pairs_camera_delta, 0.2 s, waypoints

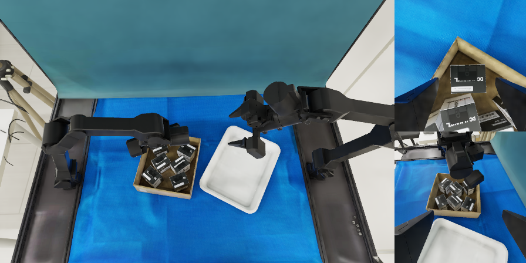R 102 -6 719, -77 23 59, 9 -89 45, 86. L -152 36 919, -15 8 99, 93 -34 17, 70. Camera 940, -1 -45 -89

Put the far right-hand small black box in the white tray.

R: position x=+0 y=+0 z=+0 | L: position x=-1 y=-1 z=+4 rotation rx=+0.8 ry=-1.8 rz=-2.3
